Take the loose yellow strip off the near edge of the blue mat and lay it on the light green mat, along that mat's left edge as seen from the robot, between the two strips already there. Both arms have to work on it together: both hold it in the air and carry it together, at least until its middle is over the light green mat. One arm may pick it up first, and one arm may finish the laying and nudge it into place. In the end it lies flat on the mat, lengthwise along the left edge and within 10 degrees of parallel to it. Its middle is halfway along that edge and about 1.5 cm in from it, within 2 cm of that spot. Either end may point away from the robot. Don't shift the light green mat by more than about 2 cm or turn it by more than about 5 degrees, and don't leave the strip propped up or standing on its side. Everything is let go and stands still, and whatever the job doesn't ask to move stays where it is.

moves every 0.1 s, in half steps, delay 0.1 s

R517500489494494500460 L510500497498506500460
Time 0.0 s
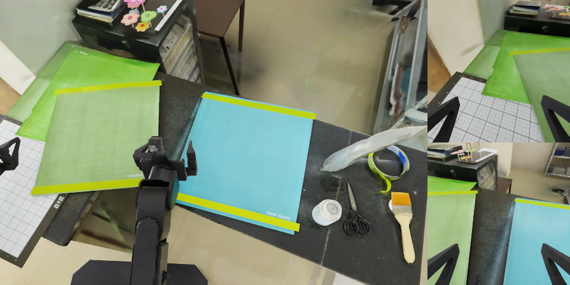C564 R465658329508535593600497493099e467658209 L348659336505535593600500494099e330658217

R539500476486488501460 L522496497498512500460
R574494462484484493460 L536494496496520500465
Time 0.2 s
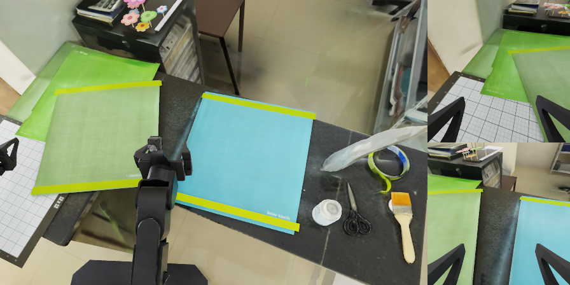C564 R463659329501538592600501498075e469657208 L349660336507536593600500492075e330658217

R589496453479482491467 L544494494494526500485
R570502462483488491482 L532490496498520500500
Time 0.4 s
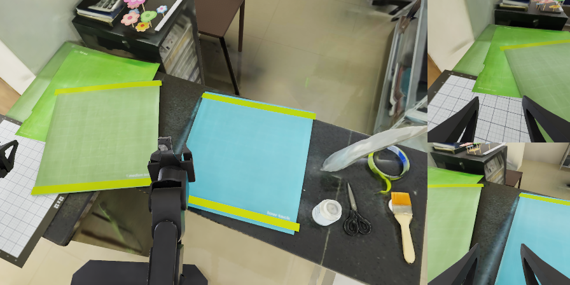C564 R469658325494544590600501506043e477654206 L353661335515540591599499485051e328657217

R564500464486486493495 L534484498498518502500
R560504457480480497500 L546484497496524502500
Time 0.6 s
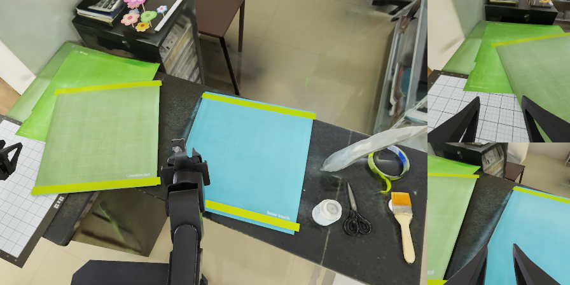C564 R474658322490549587599500512030e486651204 L355662334520543588598499478050e326657218

R570508464481488489500 L538476502502520500500
R574508466481488487500 L534476502502520502500
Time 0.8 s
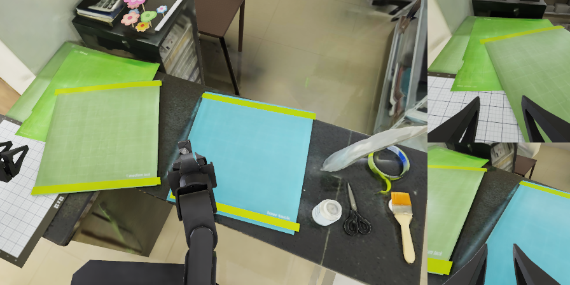C564 R476658319483552583598501519030e491648203 L359663333526545586596498472050e325657219

R562514458478480493500 L546482497496526502500
R564516464481488491500 L536480502500518502500
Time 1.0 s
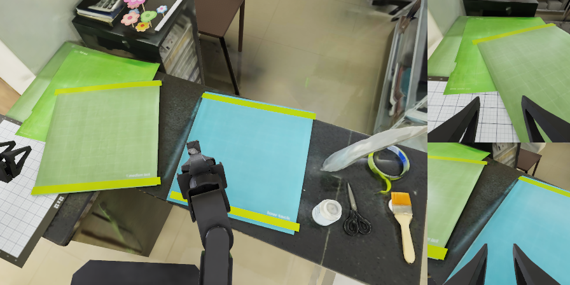C564 R482657315477558578596500528030e499642201 L363662332533547582593499464050e323656221

R576514466481490487500 L536480504502518502500
R562514458478480493500 L550486495496526502500
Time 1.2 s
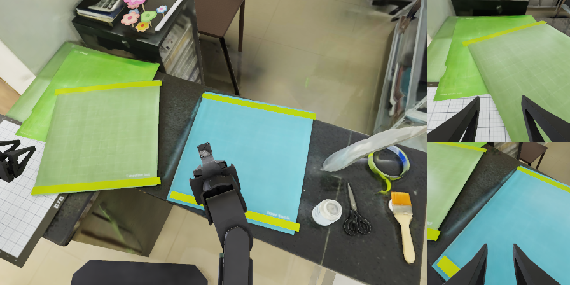C564 R488658312475563574594499533030e507637200 L367661332537548579591499458050e321656223

R560516467481490489500 L536486500498520502500
R572516468481490485500 L534484504500518504500
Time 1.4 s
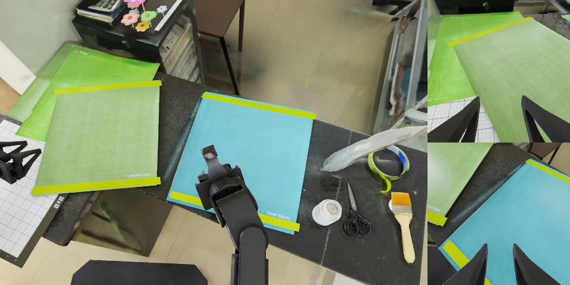C564 R489659309469566568592501540030e510633200 L371661331543550575588498452050e320655225

R558516461477480491500 L548494495496526504500
R583522451473478484500 L562492494496532504500
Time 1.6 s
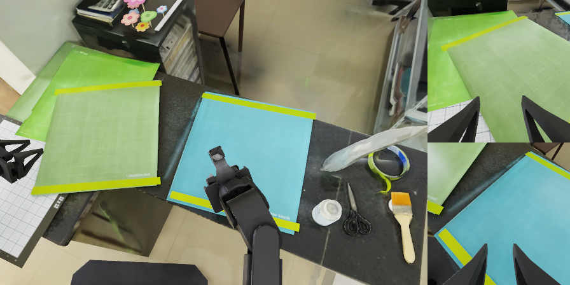C564 R495659306468572562589500546030e516627199 L375660330548552571583499445050e319655228

R588520455475478481500 L556494497494530506500
R572526454473478484500 L558494497494528506500
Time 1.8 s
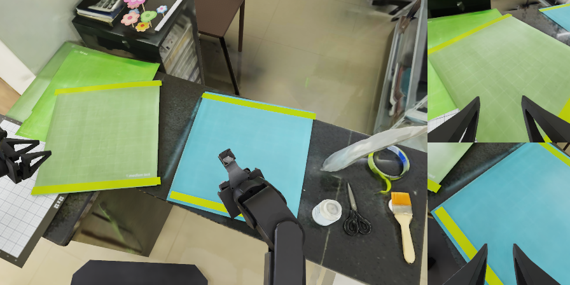C564 R500660303467577555585498553030e521620200 L380660329553553566578499438050e319654231

R568526454473476482500 L560496497496528506500
R568518460477476481500 L564494494496530506500
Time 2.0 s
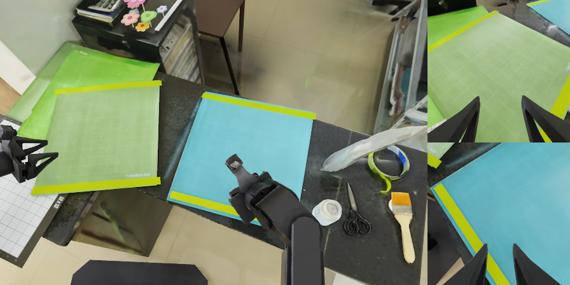C564 R507663297466584542577500563030e527612202 L387660328559557557570500428050e319654237

R568512470481478479500 L564496494494530506500
R565510478483478479500 L566494496496530506500
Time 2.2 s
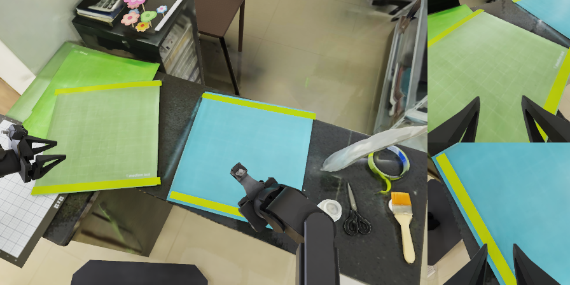C564 R512666291467589531570501571030e530606204 L393660327563560549562500421050e319653242

R559510479485476479500 L566496494496530506500
R557510481485478477500 L570496492494530506500
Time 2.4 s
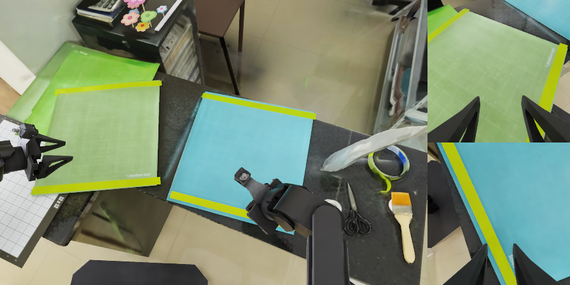C564 R516668288470593523563501578030e532603207 L398660326566563542553501415050e320651247

R549510483487478479500 L576494492496530506500
R536502494493488486500 L554490497498520502500
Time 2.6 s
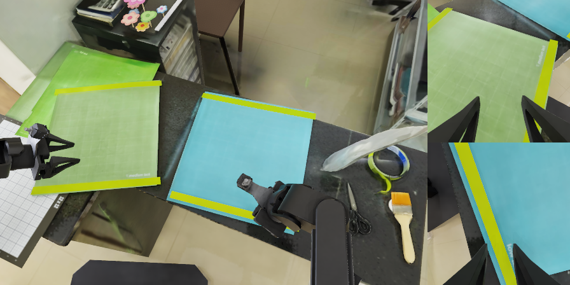C564 R520670286476596515555501584030e533601209 L403661325567566533544500410050e321650252

R528500498495492490500 L546492497498516502500
R528502492493486484500 L546496493498518504500
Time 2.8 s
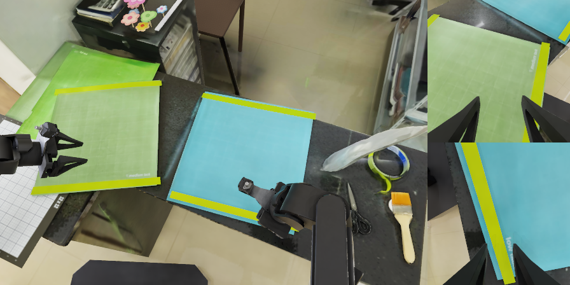C564 R522671285478597512552501586030e533601210 L407660324568567530539501408050e323650256

R528500498495488486500e509476518 L554492495498518502500
R522498501497490490500e511472515 L542488498500512498500
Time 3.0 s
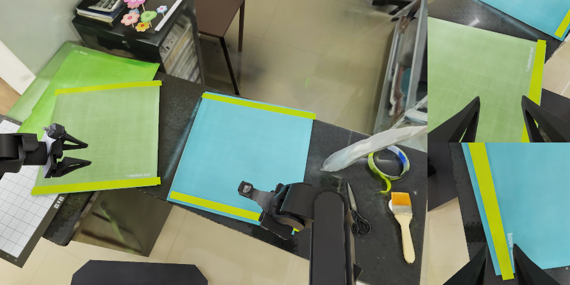C564 R524672283482598508546502589030e533601212 L411661323568569524533501406050e325649259

R526496499495490486500 L532492498500510500500
R522498501497488486500 L530494496498512500500
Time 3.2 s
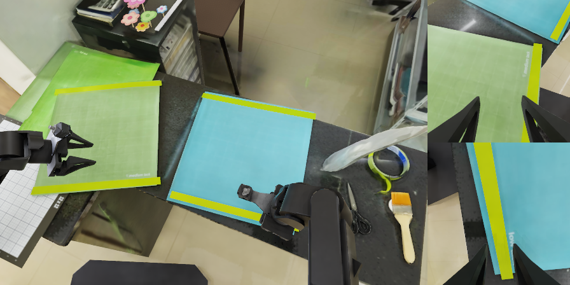C564 R525673282485599505542502591030e534599213 L414661323568570522530501405050e327648262

R514500501497488488500 L534488498500512498500
R510502503499490490500e507478514 L530488500500508500500
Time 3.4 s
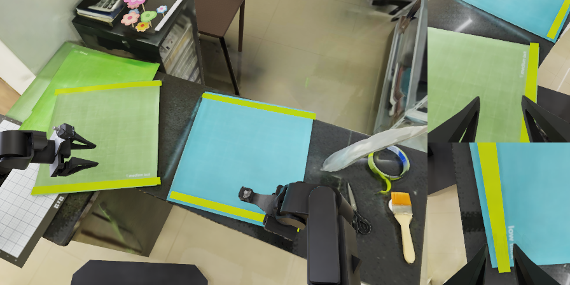C564 R527674282489599503538502592030e534599214 L416661323569570519527500404050e328647263

R508500506500492492500e509472516 L524492497500506500500
R514496499495486486500 L522490497
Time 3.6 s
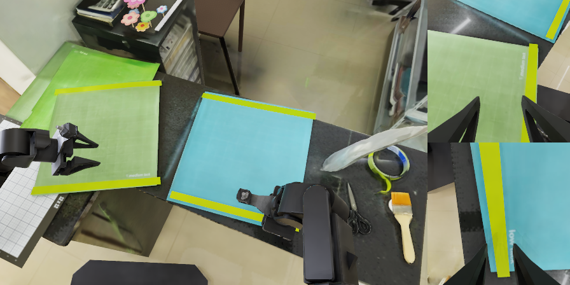C564 R526676281490599502536502593030e534598215 L417661323568571518525500403050e328647264

R520496507499486484500 L516490499
R507498510501488490500 L512490501
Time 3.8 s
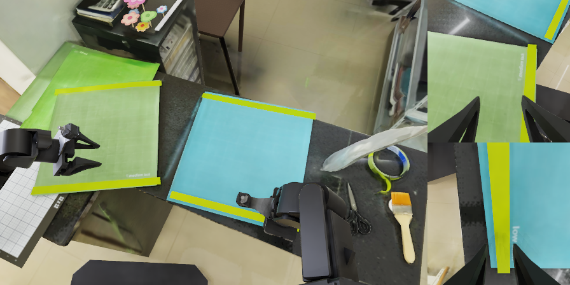C564 R529676281496600500531502595030e535597217 L418661322568571517524500403050e329647265

R502496506500494494500e505482512 L512490501
R498496508e505482510 L514490501
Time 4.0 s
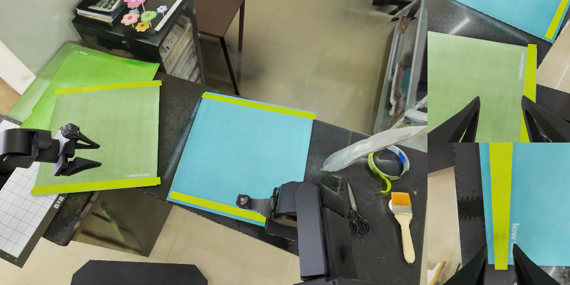C564 R529677281498600499528502596030e535597217 L417661322568571517524500403050e329647265

R506490506 L514488501
R516484507 L510490499
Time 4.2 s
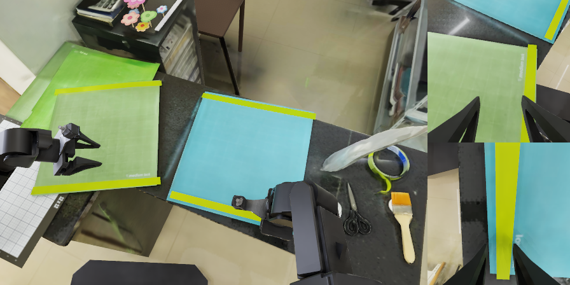C564 R527678280497600498527503596030e535596218 L418661322568571517524500403050e329647265

R515486509 L506496500
R512486507
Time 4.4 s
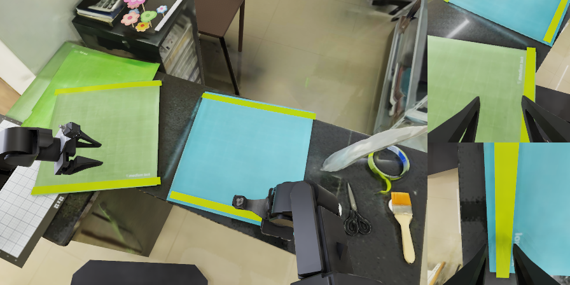C564 R527677281497600498527503596030e535596218 L419660322569571517523500403050e330647265

R510490505
R504496502
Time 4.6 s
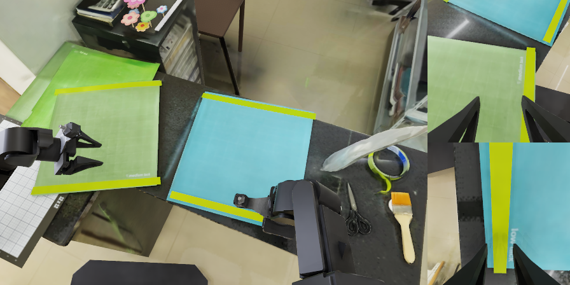C564 R528676281499600499527502596030e535595218 L419660322569571517523500403050e330647266

hold
hold
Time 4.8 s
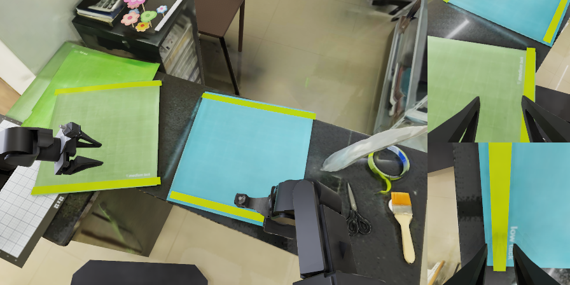C564 R529676281499600499527501596030e535595218 L419660322569571517523500403050e330647266

hold
R500502498
R500506496
R500514494
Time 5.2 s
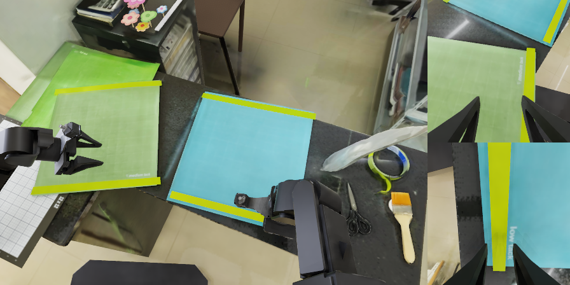C564 R529676282499600499527501596030e535595218 L419660322569570517523500403050e330647266

R498520492
R496518492e502492506
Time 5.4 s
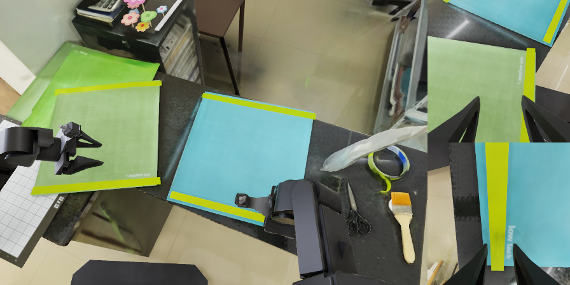C564 R529676282500600500527500596030e535595219 L419660322569570517523500403050e330647266

R495520490e502490506
R501518488
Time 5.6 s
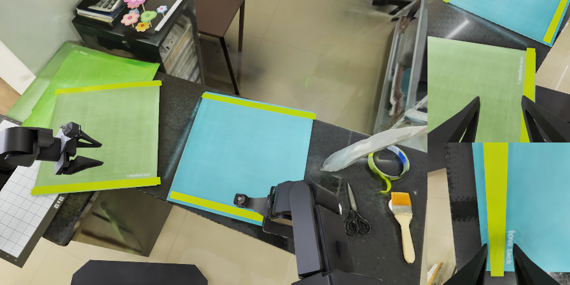C564 R528679282499600500527500596030e535595219 L419660322569570517523500403050e330647266

R506510498
R504508498
